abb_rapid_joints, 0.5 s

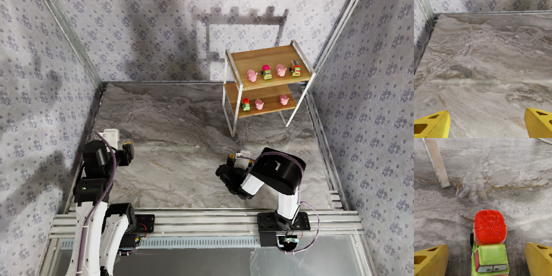R joints 55 107 22 35 60 47, 277 -162 19, 89 -24 -38, -27 -96 -1, 63. L joints 1 31 39 -39 0 1, 234 315 231, 85 4 -52, 5 -100 -1, 59. Camera -167 0 959, 51 -1 -86, -1 -100 0
T_ROB_R: MoveAbsJ [55.0,107.3,21.8,34.7,60.4,46.6], vmax, fine, tool0;
T_ROB_R: g_MoveTo 63.4;
T_ROB_L: MoveAbsJ [1.5,30.9,38.9,-39.1,0.5,0.7], vmax, fine, tool0;
T_ROB_L: g_MoveTo 58.9;

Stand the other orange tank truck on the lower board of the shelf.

T_ROB_R: MoveAbsJ [55.0,107.4,21.8,34.7,60.4,46.6], vmax, fine, tool0;
T_ROB_R: g_MoveTo 63.9;
T_ROB_L: MoveAbsJ [1.2,30.1,39.0,-38.2,1.0,1.0], vmax, fine, tool0;
T_ROB_L: g_MoveTo 59.5;
